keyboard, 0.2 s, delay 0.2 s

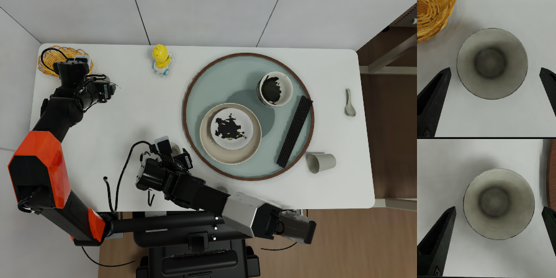R -79 776 79, -19 82 54, 94 -1 35, 81. L -317 775 307, 0 82 58, 100 1 0, 86. Camera 853, 5 98 17, 100 -5 0

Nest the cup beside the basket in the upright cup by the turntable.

R> r4 s3 L> f4 w3
